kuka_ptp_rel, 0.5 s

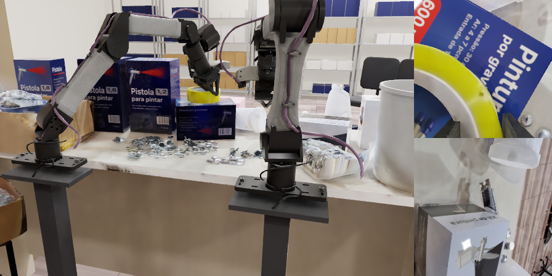R joints 15 79 56 -23 7 -83, 375 -227 195, 68 7 -73, 72 8 69, 89. L joints -36 134 130 -56 0 2, 462 -28 173, 39 -29 -87, -62 -79 -2, 24. Camera -741 -349 392, 92 26 -30, 27 -96 0

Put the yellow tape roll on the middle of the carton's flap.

R: GRIP(89.6)
L: PTP_REL {A1 -0.07, A2 0.20, A3 0.40, A4 -0.07, A5 0.01, A6 0.14}
L: GRIP(50.3)
